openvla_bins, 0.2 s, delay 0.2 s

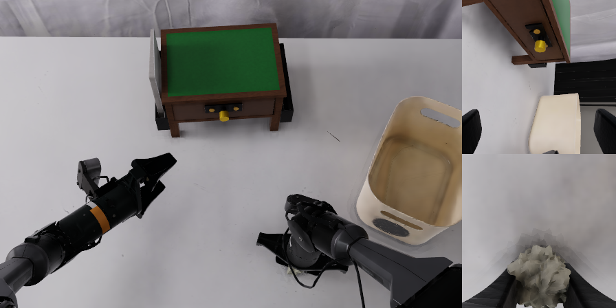R 127 206 965, 0 45 89, 95 29 -15, 32. L -123 36 893, 68 -48 56, 31 -51 -80, 90. Camera 972, 0 -45 -89

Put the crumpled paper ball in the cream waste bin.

130 123 113 129 128 129 0 128 128 128 128 128 128 232
